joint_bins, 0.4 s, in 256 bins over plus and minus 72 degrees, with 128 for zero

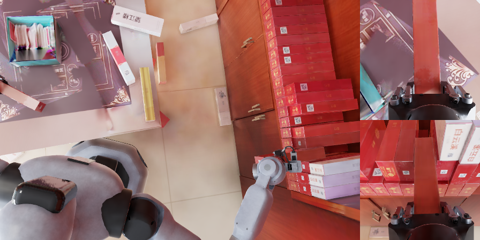R joints -122 24 90 98 126 -26 62, 297 -772 414, 24 -57 -79, -92 -38 0, 47. L joints 43 -17 23 -68 9 -27 51, 305 527 119, -4 -22 -97, -97 23 -1, 47. Camera 193 -145 1573, 13 -12 -98, 24 -96 15

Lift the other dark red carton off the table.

129 115 123 104 128 124 113 91 128 128 128 128 128 128 128 91
